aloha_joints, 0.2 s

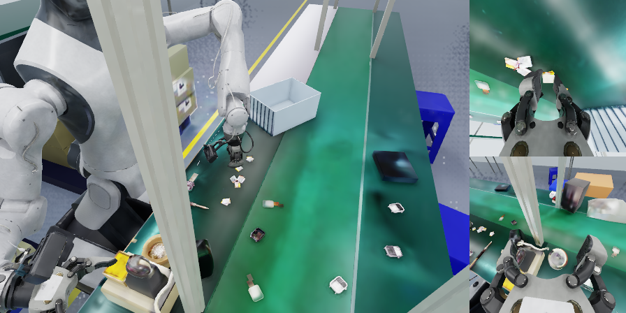R joints -95 -71 148 -119 -14 -47 73, 357 -440 290, 89 37 -27, 38 -92 -2, 121. L joints -21 -57 51 -105 69 -40 -14, 346 204 45, 0 -1 -100, -64 76 -1, 20. Camera 639 -533 803, -27 69 -67, 93 37 0
[-0.363, -0.990, 0.895, -1.824, 1.212, -0.705, -0.243, 0.16, -1.664, -1.231, 2.579, -2.072, -0.249, -0.814, 1.270, 1.00]

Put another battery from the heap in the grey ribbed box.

[-0.413, -0.918, 0.905, -1.853, 1.109, -0.715, -0.301, 0.00, -1.664, -1.231, 2.579, -2.072, -0.249, -0.814, 1.270, 1.00]
